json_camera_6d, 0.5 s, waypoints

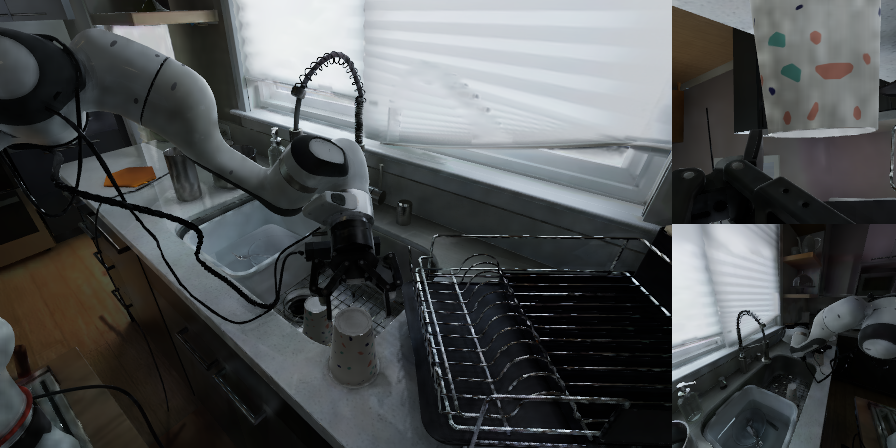R 36 150 547, 6 87 -48, 100 -7 -1, 88. Camera 537, -3 -85 -53
{"arm": {"position": [0.036, 0.150, 0.547], "rotation": [0.047, 0.479, 0.877, 0.997, -0.074, -0.013], "gripper": 0.088}}

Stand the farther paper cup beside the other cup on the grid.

{"arm": {"position": [0.025, 0.148, 0.547], "rotation": [-0.022, 0.013, 1.000, 0.998, -0.050, 0.023], "gripper": 0.088}}
